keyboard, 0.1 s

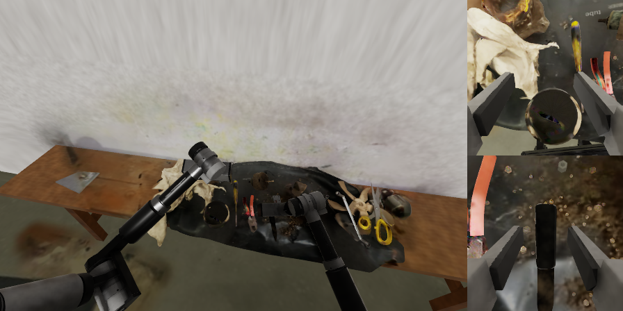R 169 745 463, -1 87 50, 100 0 3, 35. L -78 604 511, 4 90 43, 100 1 -9, 48. Base. Camera 804, 0 68 73, 100 0 0

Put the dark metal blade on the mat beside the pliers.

R> r4 w1 x1 L> x1
